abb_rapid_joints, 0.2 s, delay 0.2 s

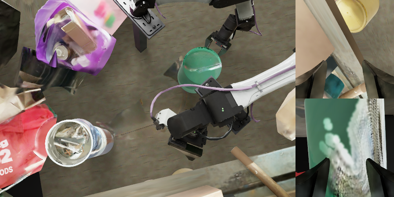R joints 144 184 119 -54 32 -38, -193 42 115, 65 19 -74, -21 97 6, 54. L joints -15 51 32 -45 -19 50, 200 261 469, 50 20 -84, -73 -43 -53, 54. Camera 288 155 1320, -10 -12 -99, -76 65 0
T_ROB_R: MoveAbsJ [144.4,184.3,119.4,-54.5,31.9,-38.0], vmax, fine, tool0;
T_ROB_R: g_MoveTo 53.8;
T_ROB_L: MoveAbsJ [-15.5,50.7,32.2,-44.8,-19.1,50.0], vmax, fine, tool0;
T_ROB_L: g_MoveTo 53.7;

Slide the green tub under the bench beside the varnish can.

T_ROB_R: MoveAbsJ [134.4,177.0,102.8,-44.6,37.7,-45.7], vmax, fine, tool0;
T_ROB_R: g_MoveTo 53.1;
T_ROB_L: g_MoveTo 52.7;
